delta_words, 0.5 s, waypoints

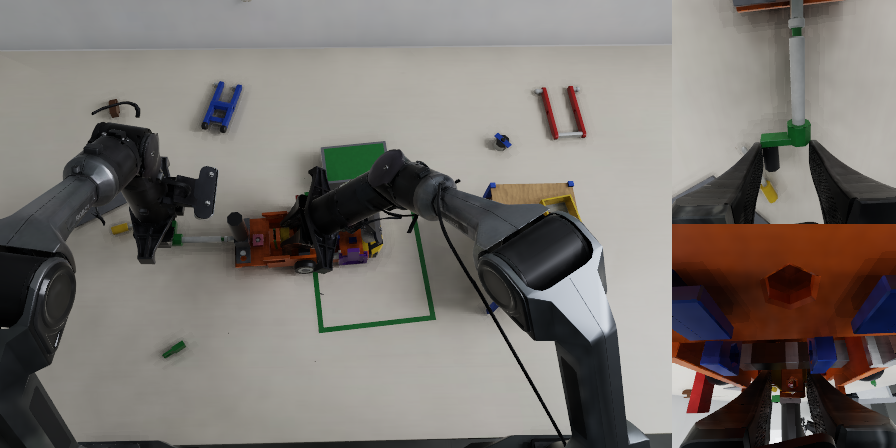R -70 815 344, -69 72 -4, 6 0 -100, 30. L -261 800 345, -6 100 -4, 0 -4 -100, 39. Camera 850, 0 91 41, 100 0 0

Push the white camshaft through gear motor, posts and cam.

R left 1 near 1 tipaway 0 close 30 L right 24 down 1 tipright 1 close 39
